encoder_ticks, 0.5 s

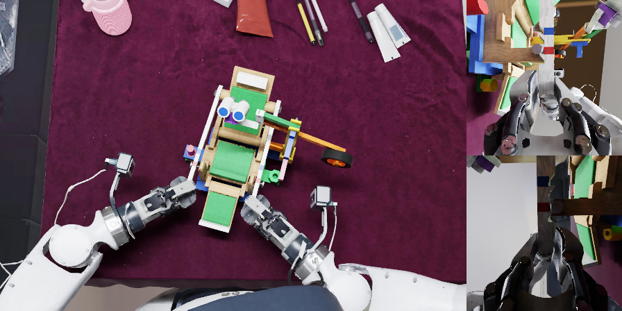R joints -57 -37 -11 -112 30 -29 -34, 317 -6 147, 69 72 -1, -1 0 -100, 20. L joints 101 -48 -59 -97 -29 -25 -30, 346 108 146, 51 -86 -6, 0 -7 100, 20. Camera 118 21 1326, 24 0 -97, 2 -100 0
1401,1632,1920,775,2391,1718,1658,20,3199,1502,1373,946,1722,1769,1711,20

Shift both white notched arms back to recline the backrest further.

1394,1618,1919,804,2373,1698,1654,0,3187,1483,1381,979,1732,1738,1699,0
